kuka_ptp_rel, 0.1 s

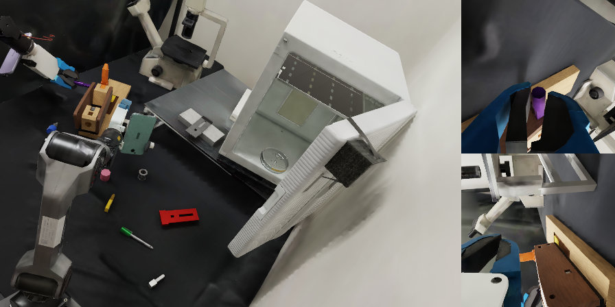R joints 29 109 -52 -1 -39 -130, 526 17 147, 87 44 -23, -23 -6 -97, 0. L joints 12 106 -80 -25 37 52, 539 262 68, 66 -17 -73, 72 42 55, 15. Camera -174 -509 867, 74 13 -66, 47 -80 37

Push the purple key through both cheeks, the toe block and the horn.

R: PTP_REL {A1 0.05, A2 2.86, A3 -3.74, A4 0.02, A5 0.80, A6 -0.26}
L: GRIP(12.3)
